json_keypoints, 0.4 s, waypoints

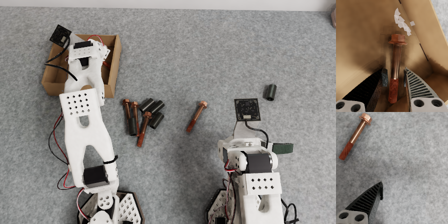R 119 -118 45, 48 3 -88, 2 -100 -2, 111. L 345 181 23, 48 10 -87, 79 -49 37, 20. Camera -64 5 566, 44 2 -90, 1 -100 -2
{"right": {"points": [61.3, -121.2, 150.1, 118.0, -52.3, 46.6, 120.3, -183.2, 43.5]}, "left": {"points": [288.1, 169.5, 128.0, 360.8, 171.7, 30.5, 329.5, 191.1, 15.7]}}

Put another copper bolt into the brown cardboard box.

{"left": {"points": [277.0, 148.2, 214.3, 348.3, 147.3, 115.7, 316.9, 169.3, 101.2]}}
